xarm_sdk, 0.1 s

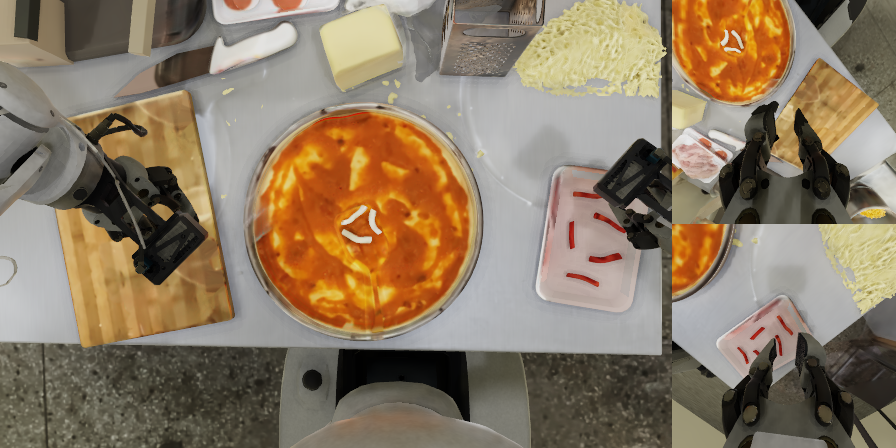R 329 -271 94, 30 35 -89, 75 -66 -1, 27. L 301 273 196, -31 -31 -90, -71 70 0, 20. Camera 302 11 833, -1 11 -99, 0 -99 -11
right.set_servo_cartesian([328.7, -270.8, 94.3, -179.6, -27.7, 48.4])
right.set_gripper_position(188)
left.set_servo_cartesian([300.7, 272.6, 195.8, 179.8, -26.1, -134.6])
left.set_gripper_position(144)

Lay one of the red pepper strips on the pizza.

right.set_servo_cartesian([313.6, -276.6, 78.3, -179.8, -24.3, 52.9])
right.set_gripper_position(182)
left.set_servo_cartesian([301.0, 302.1, 215.4, 180.1, -25.8, -129.3])
left.set_gripper_position(148)
